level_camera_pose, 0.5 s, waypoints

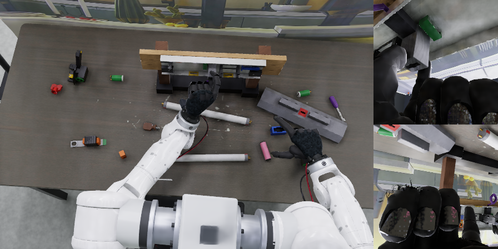R 343 1108 360, -65 70 30, -4 35 -93, 91, tips -53 -98 202, -43 -216 199, 2 -128 109, 15 -127 98, 24 -125 89. L 95 1004 532, 53 13 83, 1 -99 15, 24, tips -12 143 190, -6 170 186, -18 123 105, -6 123 93, 0 126 80. Camera 1253, 1 94 34, 100 -1 0
R586777340435570530496535407091t500500500i500500500m500500500r500500500l500500500 L524751383553513583501401515024t500500500i500500500m500500500r500500500l500500500

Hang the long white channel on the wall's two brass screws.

L524751385553514583501401515000
